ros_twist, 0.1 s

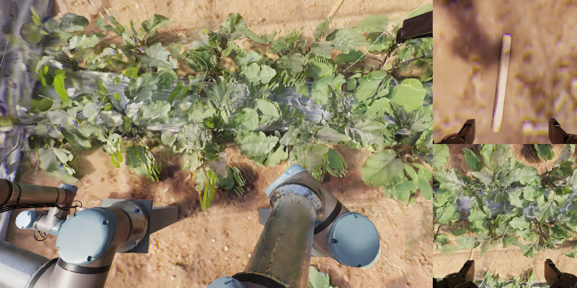R 369 -358 1133, 48 -1 -88, -2 100 -2, 88. L -12 825 158, 0 0 -100, -100 8 0, 87. Camera 75 3 1470, 25 1 -97, 2 -100 -1

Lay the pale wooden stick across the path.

right_twist: {linear: {x: 0.000, y: 0.000, z: 0.000}, angular: {x: 0.00, y: 0.00, z: 0.00}}
right_gripper: {position: 0.088}
left_twist: {linear: {x: 0.013, y: -0.081, z: -0.189}, angular: {x: 0.00, y: 0.00, z: -0.16}}
left_gripper: {position: 0.087}
